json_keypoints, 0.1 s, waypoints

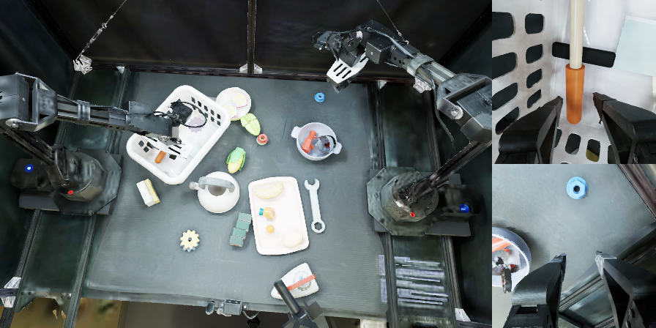R 316 -278 130, 1 0 -100, 73 -68 1, 31. L 112 245 35, 16 22 -96, -34 -90 -26, 31. Camera -249 -24 942, 34 2 -94, 6 -100 0
{"right": {"points": [314.7, -277.6, 250.2, 297.1, -260.5, 130.0, 334.3, -295.4, 130.4]}, "left": {"points": [93.0, 218.7, 150.9, 103.2, 222.2, 28.6, 120.8, 268.4, 42.2]}}

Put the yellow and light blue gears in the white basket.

{"right": {"points": [314.8, -277.5, 249.7, 296.3, -260.2, 129.5, 334.5, -296.0, 129.9]}, "left": {"points": [83.1, 216.5, 190.4, 93.5, 219.6, 68.2, 111.1, 266.2, 81.8]}}
